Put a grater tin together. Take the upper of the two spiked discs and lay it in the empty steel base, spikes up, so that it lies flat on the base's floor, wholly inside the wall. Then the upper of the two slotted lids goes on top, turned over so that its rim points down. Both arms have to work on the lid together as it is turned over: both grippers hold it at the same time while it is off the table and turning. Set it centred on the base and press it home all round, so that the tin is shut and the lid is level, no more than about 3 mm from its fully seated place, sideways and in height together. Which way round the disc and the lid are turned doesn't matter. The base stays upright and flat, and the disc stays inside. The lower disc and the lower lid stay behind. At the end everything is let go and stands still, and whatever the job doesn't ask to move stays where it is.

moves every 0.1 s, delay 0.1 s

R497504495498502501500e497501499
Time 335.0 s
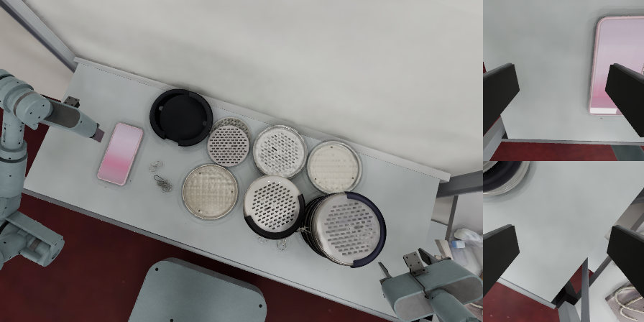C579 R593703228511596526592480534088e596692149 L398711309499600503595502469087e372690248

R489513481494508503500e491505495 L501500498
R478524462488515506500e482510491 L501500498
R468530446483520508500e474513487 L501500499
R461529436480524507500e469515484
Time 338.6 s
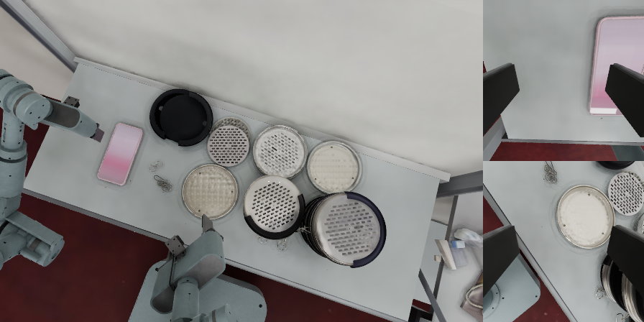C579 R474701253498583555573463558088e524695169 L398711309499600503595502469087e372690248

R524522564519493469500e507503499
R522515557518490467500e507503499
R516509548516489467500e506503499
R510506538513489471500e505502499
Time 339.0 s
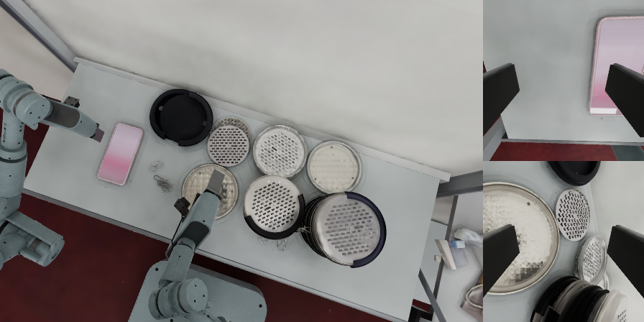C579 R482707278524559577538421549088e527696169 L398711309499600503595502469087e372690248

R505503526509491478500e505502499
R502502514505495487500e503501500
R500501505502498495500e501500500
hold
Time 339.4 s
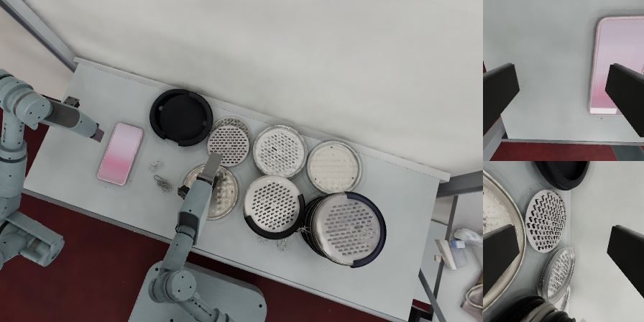C579 R484708286528546584516411543088e528697168 L398711309499600503595502469087e372690248

hold
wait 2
L505500503e501499501
L519501509502499497500e503498504
L537502517504497494500e504496507
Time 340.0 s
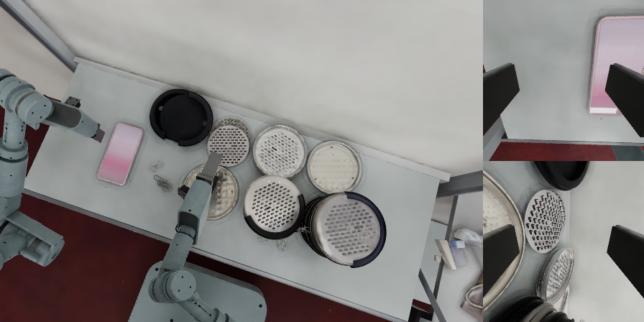C579 R484708286528546584515411543088e528697168 L401712311500600504595501469087e373689249

L555501521505496492500e506493511
L569500522505495489500e508491514
L581500519504494487500e510490516
L588499514502493485500e511488517
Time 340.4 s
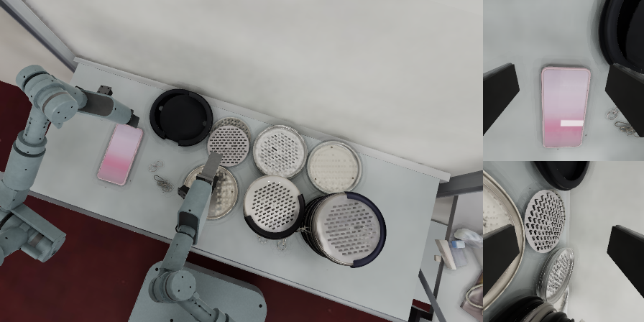C579 R484708286528546584515411543088e528697168 L430712320516598512597487477087e376686254

L591498507500492484500e511487517
L589497500498491484500e511486517
L584497494496491485500e511486517
L575498490494492487500e511486515
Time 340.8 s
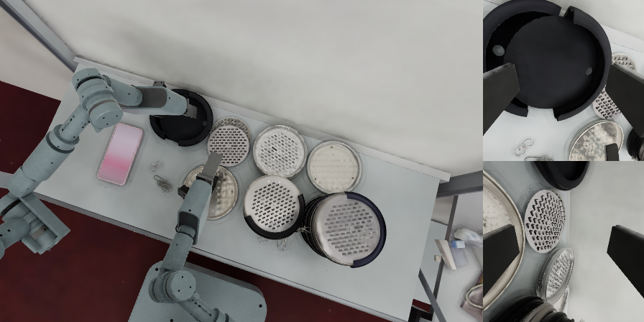C579 R484708286528546584515411543088e528697168 L468711321538592513593463492087e380681261

L564499487493492489500e510487513
L551499488493493490500e508490510
L536499490495495493500e506492507
L520499494497497497500e503495505
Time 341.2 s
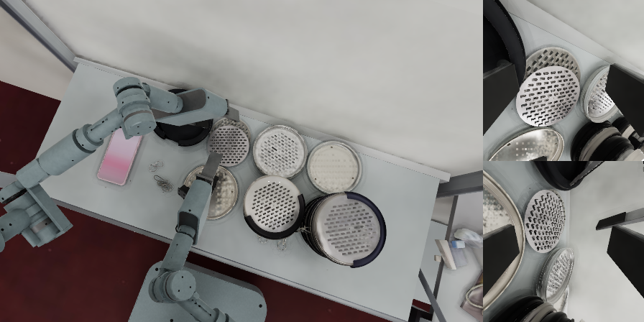C579 R484708286528546584515411543088e528697168 L491711316550586509586450505087e383677265

L507500498e502498502
hold
hold
hold
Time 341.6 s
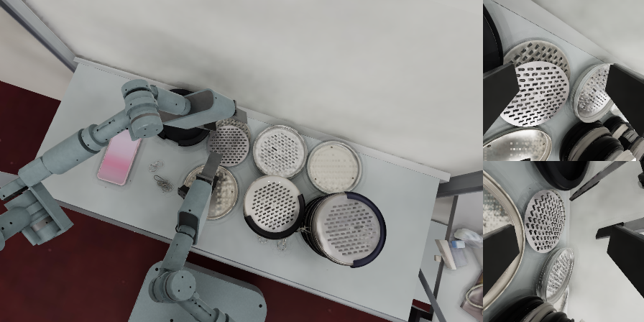C579 R484708286528546584515411543088e528697168 L493711315550586508586449507087e384676266

hold
R502501503 L501502501500500499486
R504503506 L502504502500500499486
R506504507e489501486 L502506502500500500480e513508488
R506503507e485501482 L502506502500500501484e517509485
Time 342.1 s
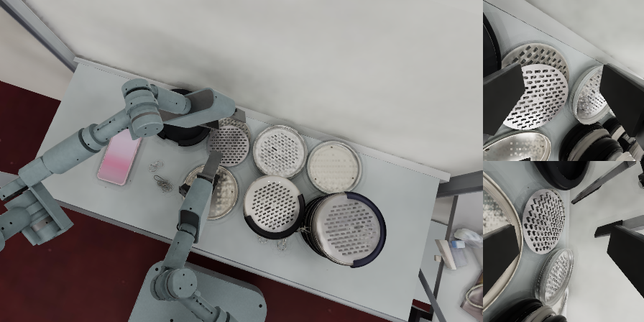C579 R486708289528544585514410542088e528697168 L493712317551586509586448506065e385677265

R506506505 L504506500499500500478
R505504507 L503505502500500500483
R503502504e493500494 L502506503500500500478
Re490500490 L503507503500500500483e511505490
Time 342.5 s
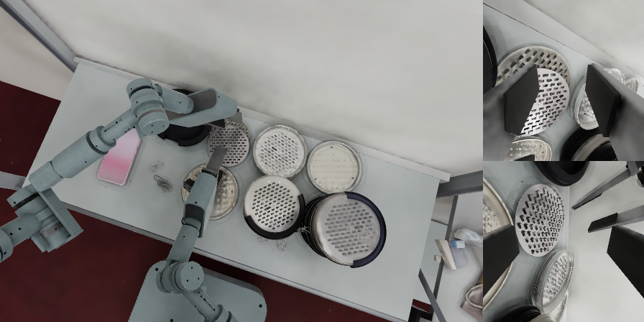C579 R487709291528545585514411542088e525697164 L494714317551586509586449506036e390679261

R500502499 L503508503500500500478e513506488
L505508502499500499483
L504509502500500500485
Re494499494 L503509503500500500490
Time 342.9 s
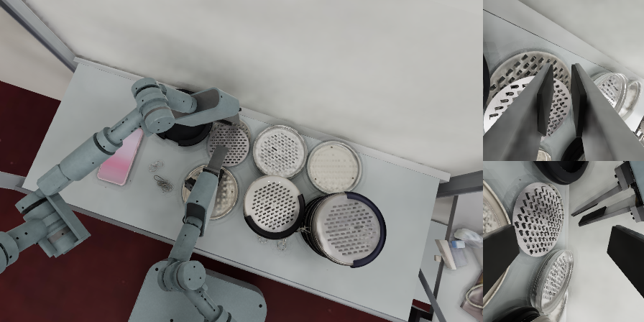C579 R487710291528545585515411543088e523697162 L496718319551586509586449506008e393680259

Re492499493 L502508502500500500492
L500509500e505504493
L500505500e505504493
L501505499
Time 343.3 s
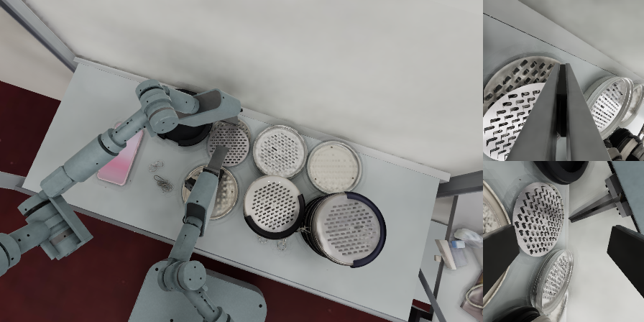C579 R487710290528545585515411543088e522697161 L496721319551586509586449506000e394681258

L500506500
L500506500
L500505500
L500505500
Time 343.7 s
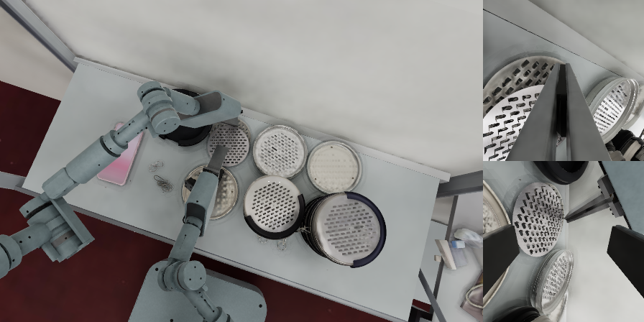C579 R487710291528545585515411543088e521697161 L497723319551586509586449506000e394681257

Re495499496 L499505500
Re495499496 L499504500
L500504501
L501503501
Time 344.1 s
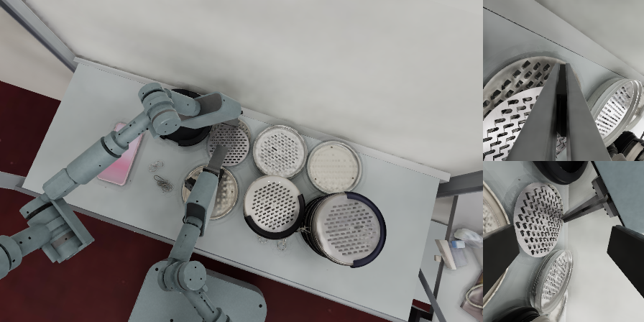C579 R487710291528545585515411543088e520697160 L497724320551585509585448506000e394681256

L500503501
L500503501
L500502502
L500501502
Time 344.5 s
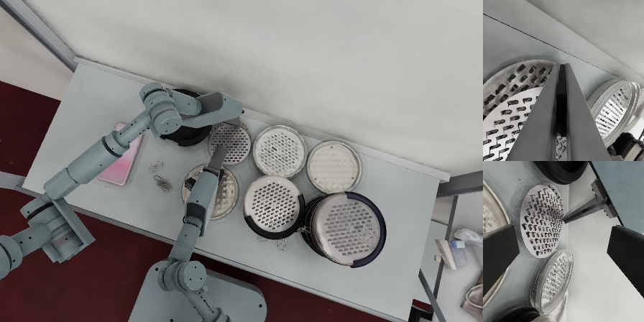C579 R487710291528545585515411543088e520697160 L498724320552585509585447506000e394681257

L500501502
L500502502
L500502502
L500502502
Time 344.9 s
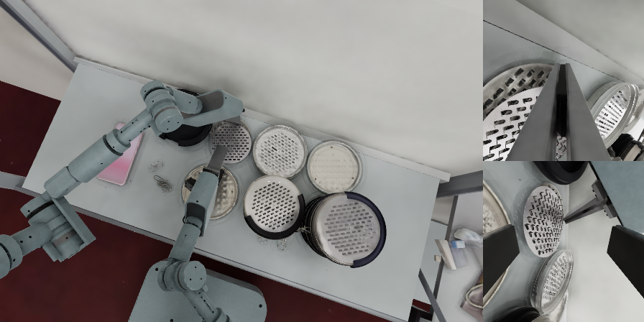C579 R487710291528545585515411543088e520697160 L498724321552585509585447506000e395681257

L499502502
L499501502e504500497
L500502502e504500497
L500502501
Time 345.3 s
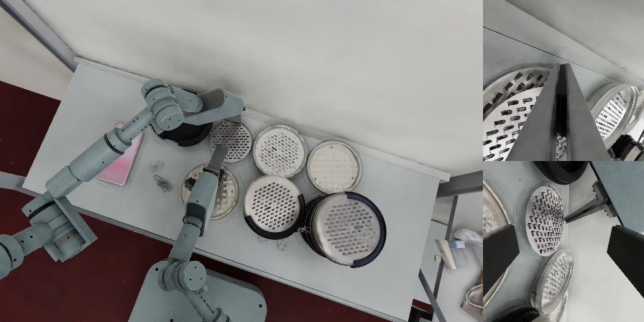C579 R487710291528545585515411543088e520697160 L499724322552585509585447506000e396680257

L500501502
L500502502
L499502501
L499501500
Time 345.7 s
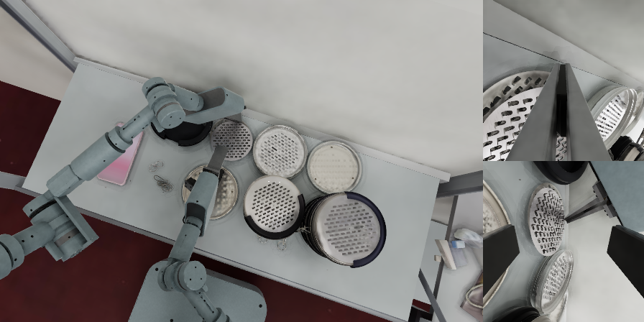C579 R487710291528545585515411543088e520697160 L499724323552585509585447506000e396680257

hold
L499502499
L498502500
L499502500
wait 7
R500500502 L498501501
R501500504 L498501502
R501500505 L499502503
R502499505 L499502503
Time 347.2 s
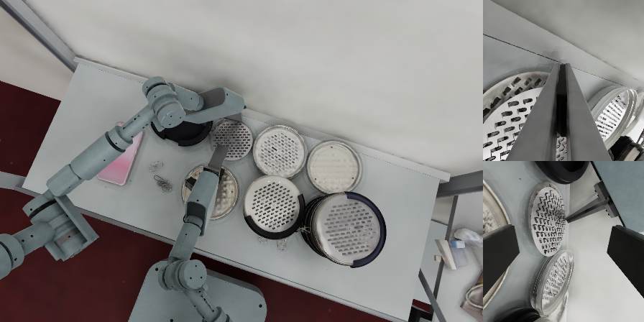C579 R487710291528545584515411543088e520696160 L499724323552585509585447506000e397680258

R502499504 L498502502
R501500504 L498501502
R501500504 L498502502
R501499503 L498502502
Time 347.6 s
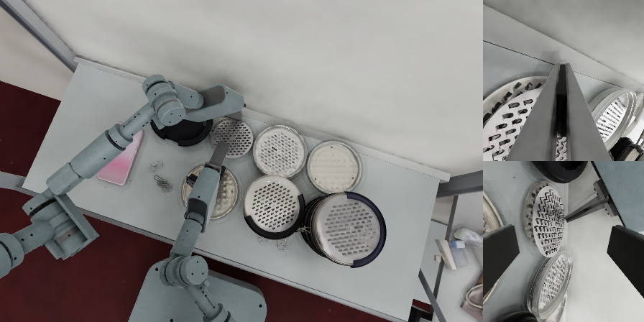C579 R488710293528546584515411543088e520696162 L499725324552585509585447506000e397679258

R500499503 L499501501
R500500503 L499501501
R501500502
R501500502 L499501501
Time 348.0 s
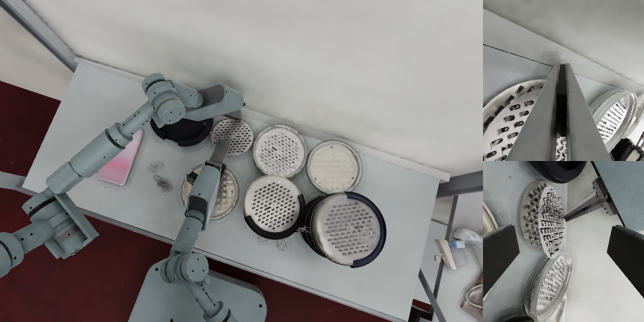C579 R488710294528546584515411543088e520696162 L498725325552585509585448506000e397679259

R500500503e495499498 L499501501
R501500503e495499498 L499502501
R500500502 L499501501
R501500502 L499501501
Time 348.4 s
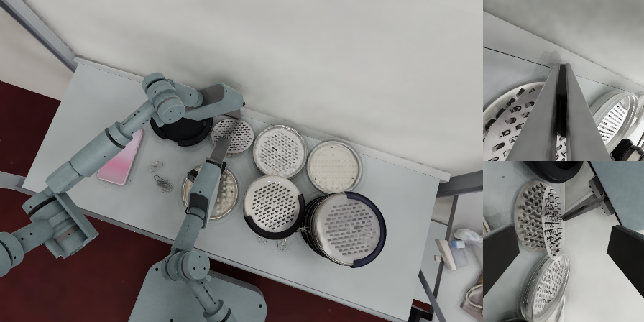C579 R489710296528545585515411543088e519696163 L498725325552585509585448506000e397679259

R501500502
R500500502 L499501501
R500500502
R501500502 L499501501
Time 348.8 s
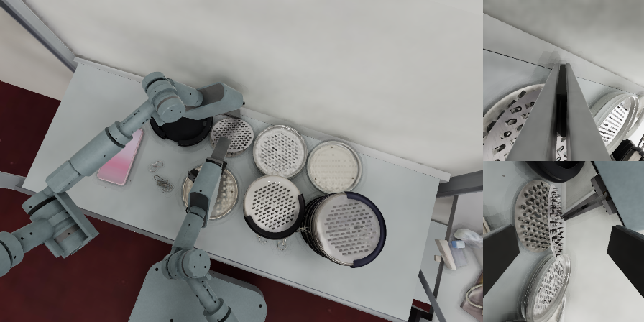C579 R489710296528545584515411543088e519695163 L498725326551585509585448506000e397678259

hold
hold
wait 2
R502497505
R505495509
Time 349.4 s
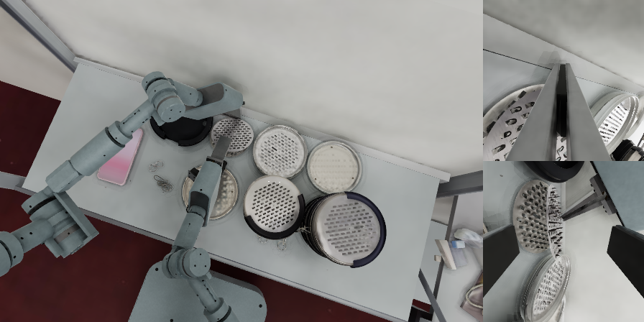C579 R489710297528546584515411543088e519695164 L498725326552585509585448506000e397678259

R506495511
R506496511
R505498510
R504500509
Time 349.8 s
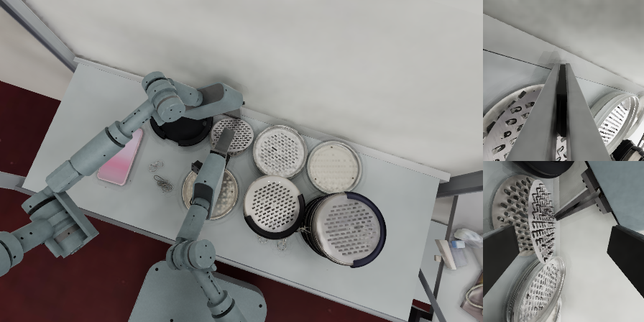C579 R492708301528545584515411543088e520694167 L498725326552585509585448506000e397678259

R503500509
R503500509e495497503
R503500509e494497502
R502500508
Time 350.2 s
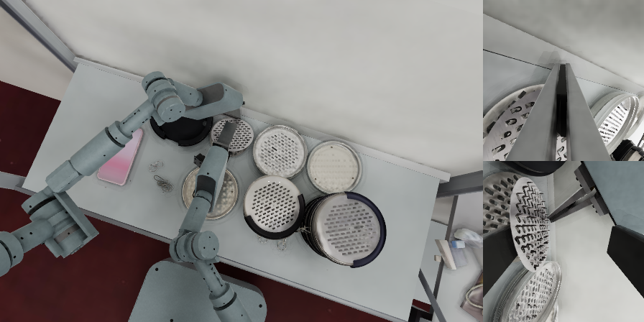C579 R493708305528545585515411543088e520694169 L498725326552585509585448506000e397678259

R501500505 L500494500
L500489500
R500501499500500500486 L501487501500500500514
R500502498500500500486 L501486501500500500505
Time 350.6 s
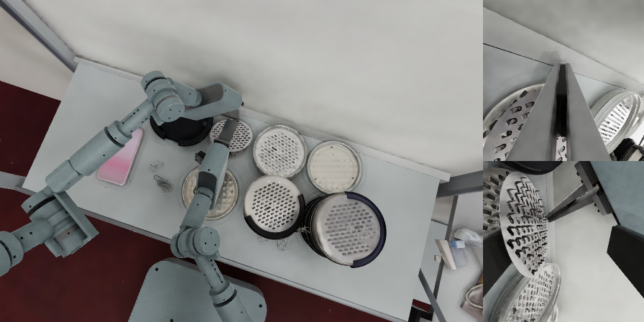C579 R493709306528546584515411543080e519693169 L497724325550586508586449506007e397678259

R500503498500500500480 L501486500
R499504498500500500483 L501486499
R499504498500500500478 L500486499500500499509
R499503498500500500483 L500486499500500499509
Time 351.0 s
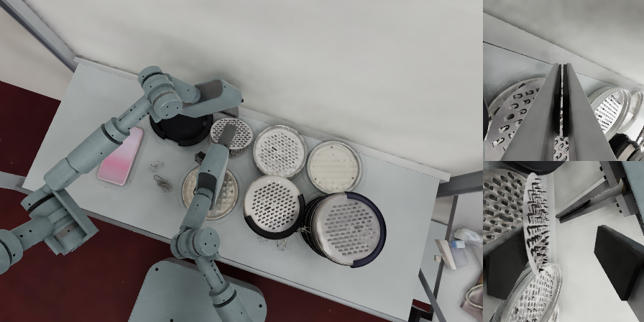C579 R493709306528545585515411543051e519693169 L497719325550586508586449506006e397677261

R500503498500500500479 L501486499500499500508
R500503498500500500483 L501486500
R499504498500500500479e496500495 L501486499500500500506
R499504498500500500483e496500495 L500486499500500499505
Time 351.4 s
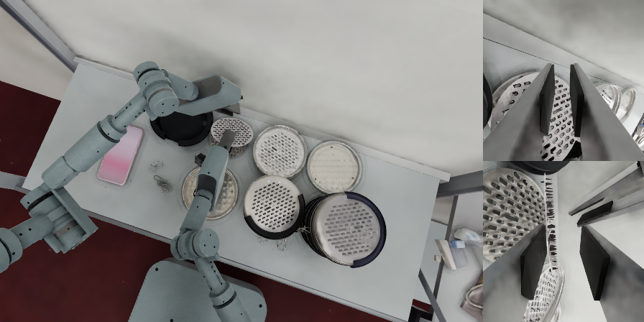C579 R493711305528545585515411543022e519694168 L496714325550586508586450507017e397676262

R500504498500500500478 L501486499501500499506
R500503498500500500483 L501487499500500500505
R500503498 L500491500
R499500500 L500492500500500500505
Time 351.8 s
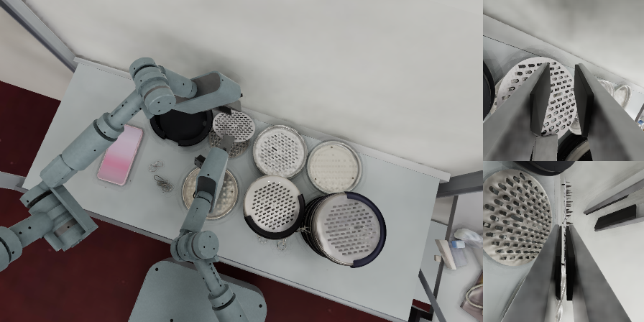C579 R492712304528545585515411543003e518694167 L496709324550586508586449507023e398675262

L501491499500500500505e505500498
R500499500 L501491500e505500498
R500496499 L501495500
R500494499 L501498500
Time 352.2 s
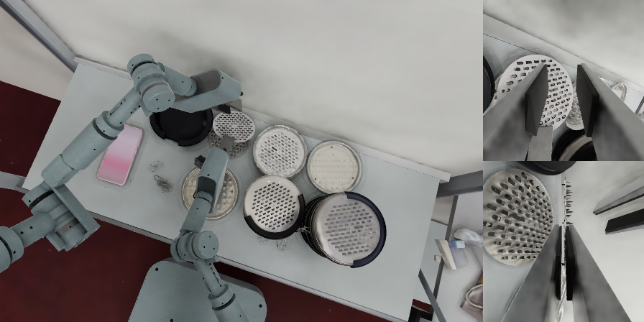C579 R492712304528545584515411543003e518694167 L496706324550586508586449507027e399674262

R500493500
R500494500
R500495499
R500496499
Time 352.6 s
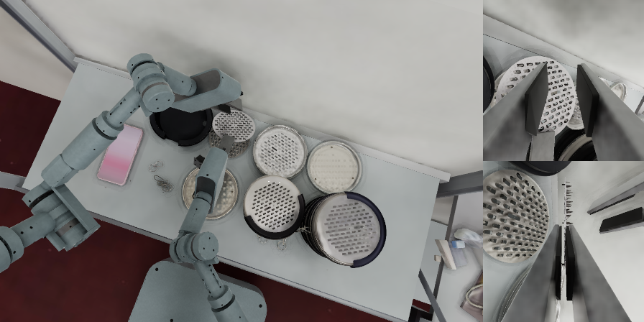C579 R492709304528545585514411543003e518694167 L496706324550586508586449507027e399674263

R499496500
R499496500
R500496500
R500496500
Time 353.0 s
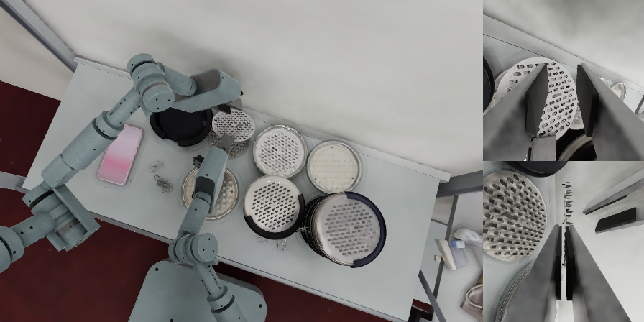C579 R492708304528545585514411543003e517693167 L496706324550586508586449507027e399674262

R500497499
R500498499
R500498500
R500498500
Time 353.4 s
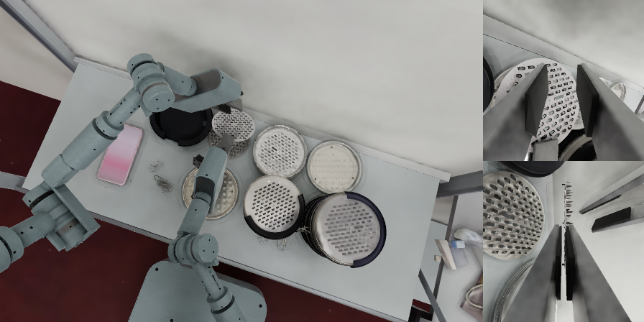C579 R492707304528545585514411543003e517693167 L496706324550586508586449507027e399674262

R500497500
R500497500
R500497500
R500498500
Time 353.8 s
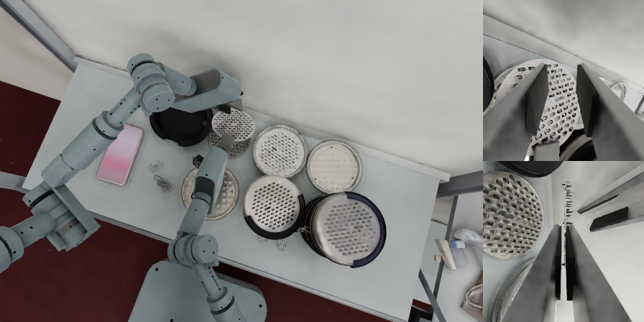C579 R492706304528545585514411543003e517693167 L496706324550586508586449507027e399674262

R500498500
R500497500
R500497499
hold
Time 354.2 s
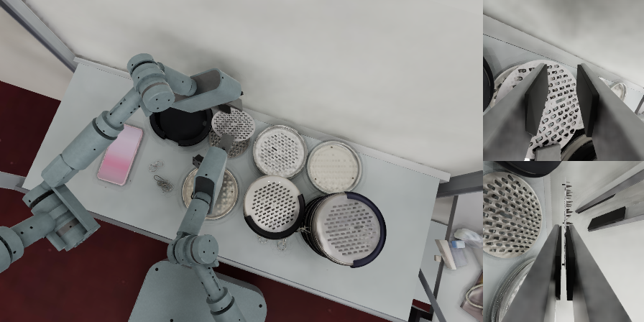C579 R492705303528545585514411543003e517693167 L496706324550586508586449507027e399674262

hold
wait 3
R496499496e502501501
R488495485e507503501
R478493469501500501498e514506501
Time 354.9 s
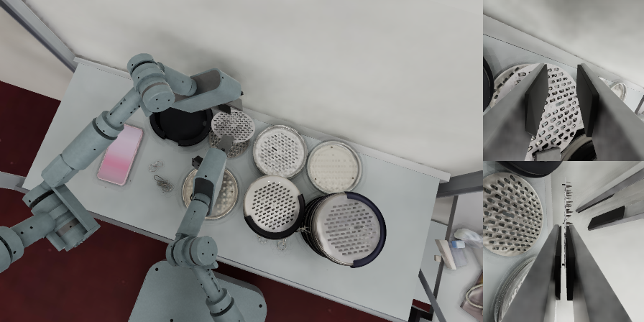C579 R490704300528546584515411543003e519694167 L496706324550586508586449507027e399674262

R472494455e520508501
R472501444e524508501
R476507438e526507502
R483512440e525506502
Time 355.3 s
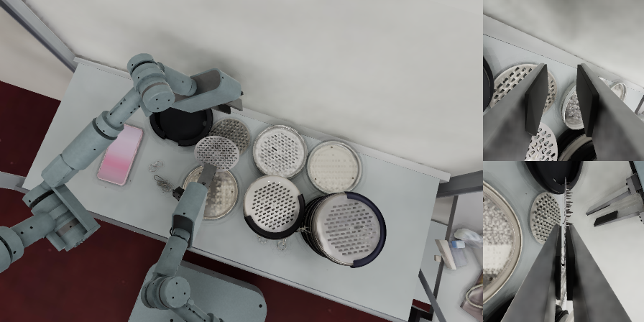C579 R479705277528546584516411543003e526697167 L496706324550586508586449507027e399674262

R490512450500499498498e520504502
R496509468e512502501
R498504488e505501501
R500501498
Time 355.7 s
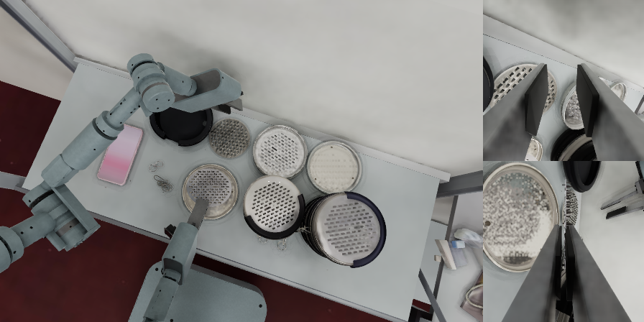C579 R477709263528546584515411543003e533698168 L496706324550586508586449507027e400674262

hold
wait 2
L508511485499502505500e514499494
L525530452497508516500e545494482
L537533426496514524500e568485472
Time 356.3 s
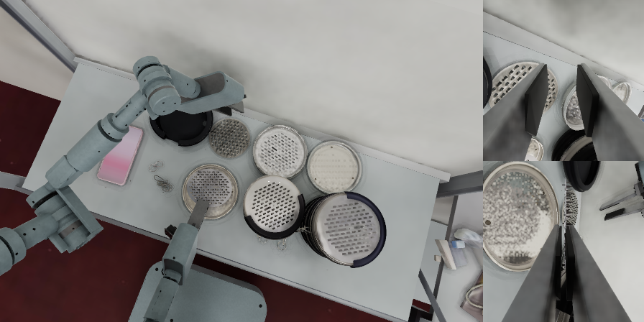C579 R477709263528546584515411543003e533698168 L500712316540591505591460504027e407673260

L531519436497512520500e557484474
L515504471499505508500e526491487
L504499494
hold
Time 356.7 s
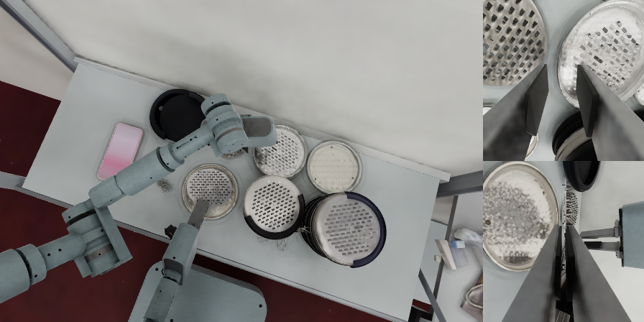C579 R477709263528546584515411543003e533698168 L508717299524597498597476495027e422670253

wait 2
R500506501 L500505500
R500511501 L501509499501500500500
R500513501500500500514e493505477 L501510499
R500513502e489506470 L501510499501500501500e490500509
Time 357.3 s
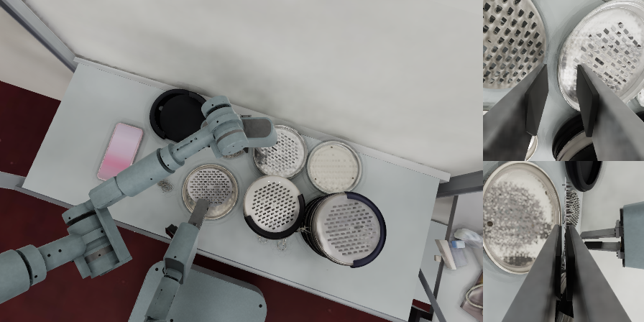C579 R476711264528544585514410542010e533699166 L509719299525597499597475494027e421670253

R502513501497501501500 L501509499e490498512
R502507503497500501500 L500509501
R502504505497500501513e488501483 L501508501
R502504505495500501513e482500477 L502508500
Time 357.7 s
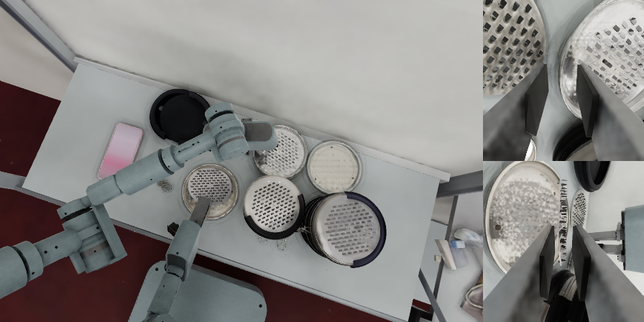C579 R477714266528547584515412544025e529700159 L509723299524597500597476494027e419670255

R502510501492501503516 L501505500500500500486
R501511501492500503512 L500502499500500500486e494498507
R501510501490500503507e482496491 L500500500500500500481e493498509
R501508501488500504500e478494492 L498500502500501500485
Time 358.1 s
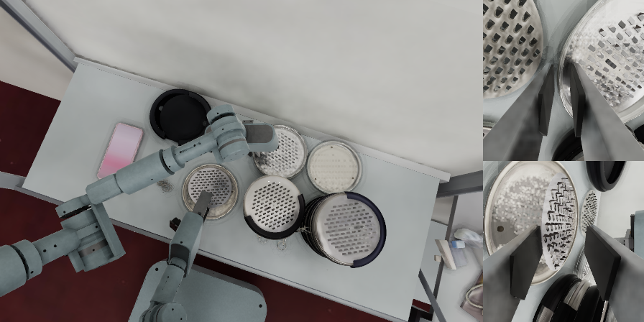C579 R478718267526558577518419555043e523699155 L509724299524597500597477494007e418670256

R498506496485501506500 L499500501500500500493
R498502494484501506500 L500500500500500500494
R496497493488500505500 L501500499500500500494
R496493493491500504500
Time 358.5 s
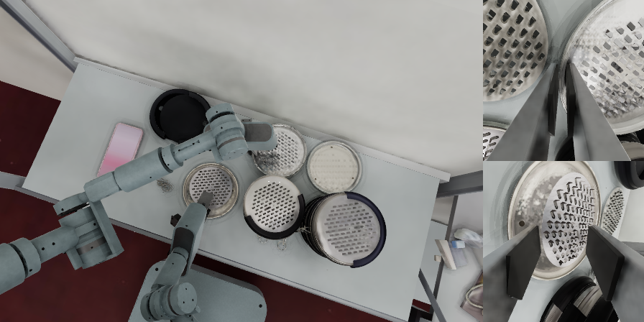C579 R477720264521575562524434571044e515696156 L509725299523597500597477494006e417670257

R496490493495500502500 L499495501
R497488494e500499506 L498490502e499498503
R498488494501500501500e504501504 L499488501
R498487496503501501500 L499488501
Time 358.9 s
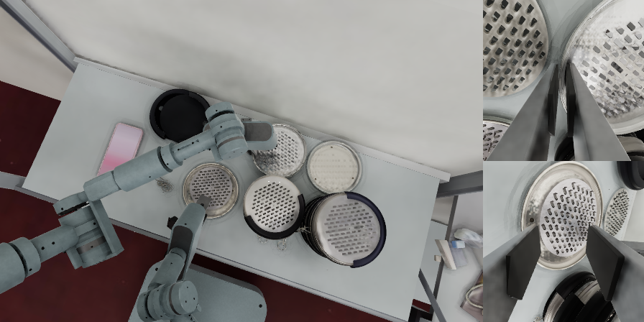C579 R476715261519578559526438574044e513695157 L508722299523597500597477494006e418669257

R502487499505503503500 L499488501
R503487501506504505500 L499488501
R504487502506504506500 L497489501500501499494
R504487502506504506500 L495490501
